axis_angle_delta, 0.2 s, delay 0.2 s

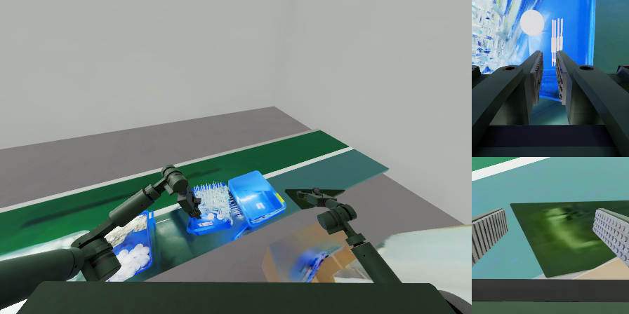R 675 -410 99, 76 1 -66, -2 -100 -4, 85. L 537 201 88, 4 -17 -99, -98 -18 -1, 14. Base. Camera 108 0 835, 78 0 -63, 0 -100 0

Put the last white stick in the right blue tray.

right position: 0.0 0.0 0.0
left position: 0.1 0.3 0.5; gripper: 1.6
base: 0.0 0.0 0.0
